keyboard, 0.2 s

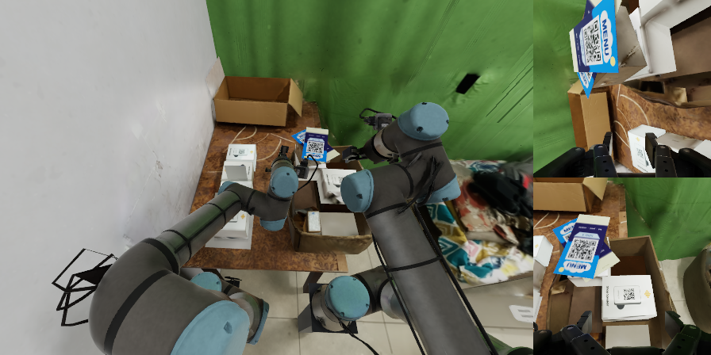R 302 534 488, 1 88 47, 100 2 -6, 87. L 43 638 595, 1 58 82, -19 80 -56, 44. Camera 962, -2 78 62, 100 2 0

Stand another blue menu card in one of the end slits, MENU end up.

L> d38 f4 w3 i7 e7 l6
